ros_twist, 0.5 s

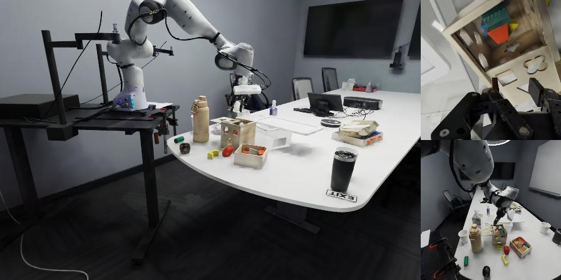R 597 -81 200, -11 31 -95, -94 -34 -1, 47. Camera 612 -1441 490, -11 94 -32, 99 11 0

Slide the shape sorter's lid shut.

twist: {linear: {x: -0.069, y: 0.082, z: -0.002}, angular: {x: -0.16, y: -0.04, z: -0.35}}
gripper: {position: 0.000}
